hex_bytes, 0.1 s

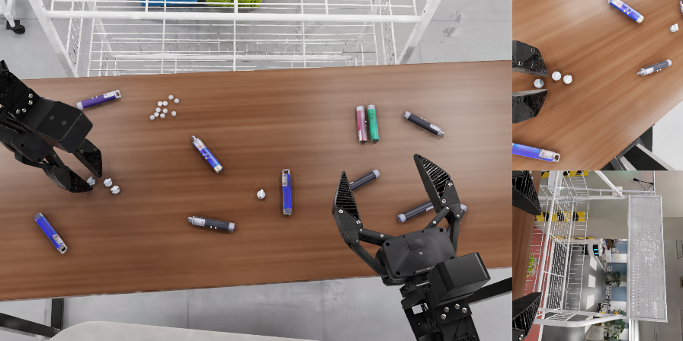R 188 679 270, -25 6 97, 97 -3 25, 94. L -212 838 285, 35 91 -20, -49 -1 -87, 18. Camera 901, 5 94 34, 100 -5 0

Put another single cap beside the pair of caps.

7A27A182285577579F7718567E27A28528177C4CE7
